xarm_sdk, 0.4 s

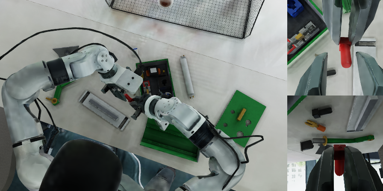R 267 20 101, 12 67 -73, -96 26 8, 12. L 278 43 118, -19 -48 -86, -97 25 8, 29. Camera 83 -81 889, 26 10 -96, 33 -95 -1
right.set_servo_cartesian([266.7, 19.9, 101.5, 173.5, 42.7, -109.4])
right.set_gripper_position(126)
left.set_servo_cartesian([278.3, 42.7, 118.0, 174.9, -30.5, -101.7])
left.set_gripper_position(300)

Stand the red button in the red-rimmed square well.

right.set_servo_cartesian([266.7, 19.9, 101.5, 173.5, 42.7, -109.5])
right.set_gripper_position(0)
left.set_servo_cartesian([275.0, 42.3, 114.4, 174.2, -30.5, -101.6])
left.set_gripper_position(306)
